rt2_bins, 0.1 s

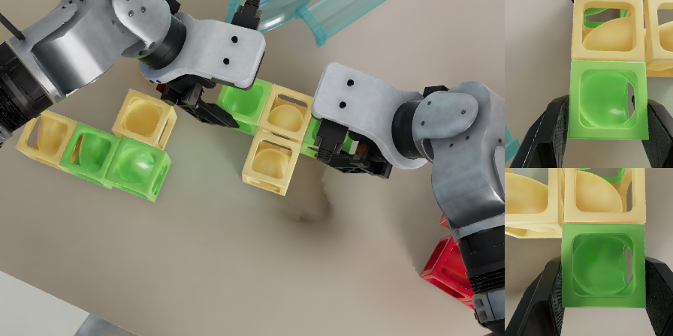R 313 -21 25, -3 58 -82, 100 6 0, 45. L 308 73 29, 3 -61 -79, -100 -7 2, 45. Camera 126 -17 678, 19 8 -98, 39 -92 0

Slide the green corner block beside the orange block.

0 128 127 128 121 128 129 255 128 128 128 128 128 128 255
